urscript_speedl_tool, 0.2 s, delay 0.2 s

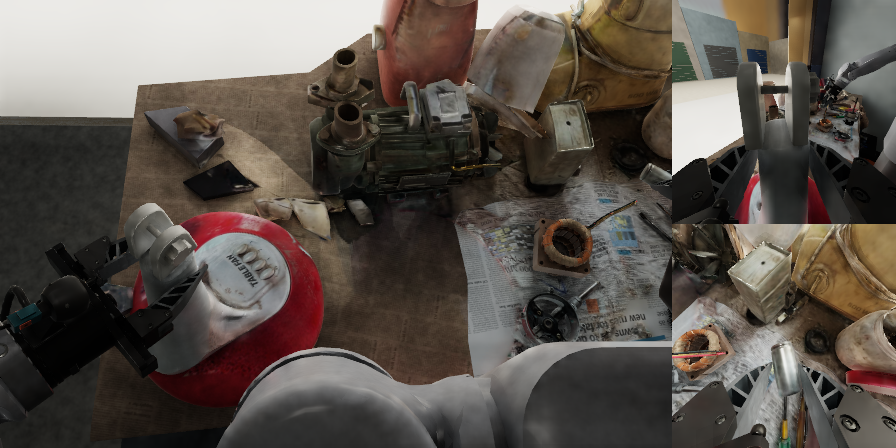R 477 735 364, -30 88 37, 76 -1 65, 29. L -130 549 183, 70 24 67, 69 1 -72, 47. Camera 838, 3 93 37, 100 -3 0

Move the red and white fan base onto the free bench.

speedl(in_tool([-0.004, 0.000, 0.118, 0.01, 0.01, -0.01]), a=5) # right
rq_move(255) # right
speedl(in_tool([-0.067, -0.004, -0.015, -0.02, -0.01, -0.01]), a=5) # left
rq_move(249) # left
